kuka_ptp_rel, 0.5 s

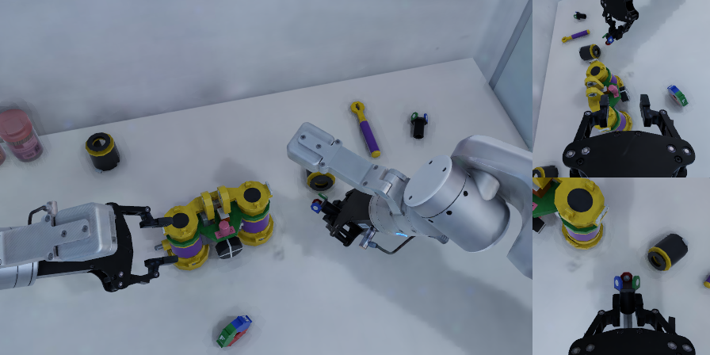R joints 70 49 -80 -94 63 53 0, 543 -178 81, 50 22 -84, 68 -70 22, 17. L joints -68 50 70 -87 -36 3 -53, 491 56 197, 17 -84 -51, -94 2 -35, 35. Camera 205 -3 744, 53 -12 -84, -21 -98 0

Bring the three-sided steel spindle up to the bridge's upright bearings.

R: PTP_REL {A1 0.61, A2 0.26, A3 -2.56, A4 -8.66, A5 -7.39, A6 -3.76, A7 -2.47}
R: GRIP(0.0)
L: PTP_REL {A1 0.08, A2 0.08, A3 0.07, A4 0.00, A5 0.12, A6 0.05, A7 0.10}
L: GRIP(35.9)
